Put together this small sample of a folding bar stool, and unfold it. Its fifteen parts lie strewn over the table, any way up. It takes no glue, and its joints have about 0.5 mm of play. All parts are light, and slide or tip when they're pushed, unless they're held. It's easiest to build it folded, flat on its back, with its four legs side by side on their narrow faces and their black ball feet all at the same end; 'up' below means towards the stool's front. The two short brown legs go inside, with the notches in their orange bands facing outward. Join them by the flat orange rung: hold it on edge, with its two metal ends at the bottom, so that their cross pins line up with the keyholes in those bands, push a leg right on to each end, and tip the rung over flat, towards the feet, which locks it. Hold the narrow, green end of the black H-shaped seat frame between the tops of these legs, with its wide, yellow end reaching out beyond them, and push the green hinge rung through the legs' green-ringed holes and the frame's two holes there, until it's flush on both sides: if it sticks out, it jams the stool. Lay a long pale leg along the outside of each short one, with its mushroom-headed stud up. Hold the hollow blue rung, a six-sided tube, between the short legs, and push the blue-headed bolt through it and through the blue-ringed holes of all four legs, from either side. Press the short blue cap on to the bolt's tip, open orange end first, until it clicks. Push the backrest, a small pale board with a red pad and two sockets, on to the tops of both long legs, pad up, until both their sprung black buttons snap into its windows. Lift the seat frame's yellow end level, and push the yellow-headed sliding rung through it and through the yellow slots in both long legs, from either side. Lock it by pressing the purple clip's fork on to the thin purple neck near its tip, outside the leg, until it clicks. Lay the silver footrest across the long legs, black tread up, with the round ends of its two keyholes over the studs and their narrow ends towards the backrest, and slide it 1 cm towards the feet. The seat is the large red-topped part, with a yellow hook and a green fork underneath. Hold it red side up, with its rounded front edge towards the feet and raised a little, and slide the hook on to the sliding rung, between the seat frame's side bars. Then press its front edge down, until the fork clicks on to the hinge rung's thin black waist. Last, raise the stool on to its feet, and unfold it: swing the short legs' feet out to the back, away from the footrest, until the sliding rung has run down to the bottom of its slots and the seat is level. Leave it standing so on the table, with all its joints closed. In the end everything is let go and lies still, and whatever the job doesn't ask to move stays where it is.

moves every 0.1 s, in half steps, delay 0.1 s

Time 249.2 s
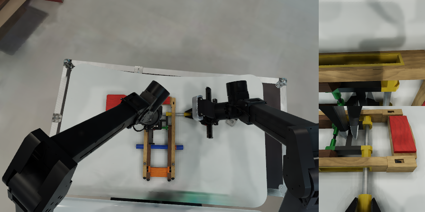C577 R523689288417556502503500600013 L500690283525597501503499600008

R486500503
R486500503
R484500503
R482500503
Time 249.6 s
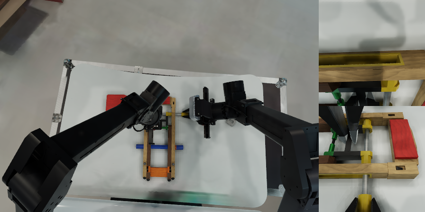C577 R521689288417556502503500600013 L500690283525597501503499600008

R482500501
R482500501
R486500503
R486500503
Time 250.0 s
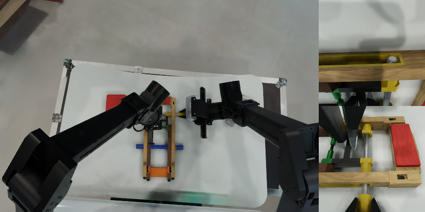C577 R518689288417556502503500600013 L500690283525597500503499600008

R484500503
R486500503
R488500503
R490500503
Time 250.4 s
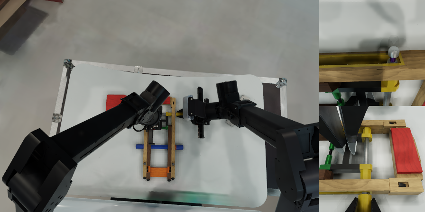C577 R516689288417556502503500600013 L500690283525597500503499600008

R492500502
R492500502
R494500502
R494500502
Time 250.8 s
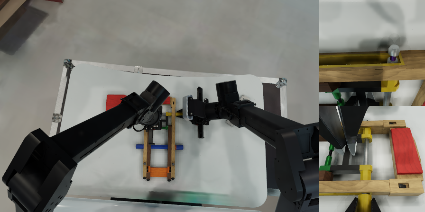C577 R516689288417556502503501600013 L500690283525597500503499600008

R494500502
hold
hold
L500500500500500500514
L500500500500500500514
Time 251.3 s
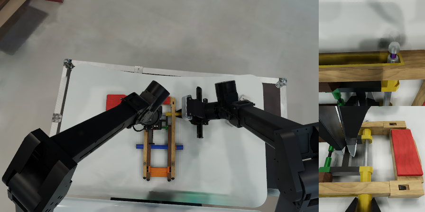C577 R515689288417556502503500600013 L500690283524597501503499600009

L502500500500500500511
R506502500 L504498502
R506502500 L504498502
R506502500 L502498502
R504502500
L500488502
L496478502
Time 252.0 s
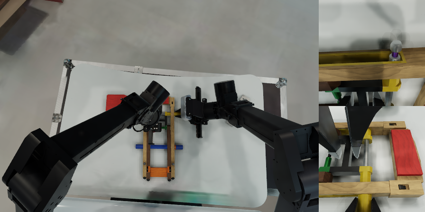C577 R515689288417556503503499600013 L499690283524597500503499600020

L492466500
L490456501
L478464495500512498500
L465478486498526498500
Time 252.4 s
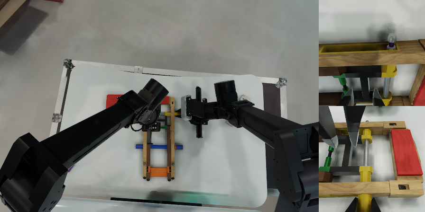C577 R515689288417556503503500600013 L498685283524597500503499600020

L434494468496556498500
L413498453494580498500
L394498444494598498505
L388498443494606496505
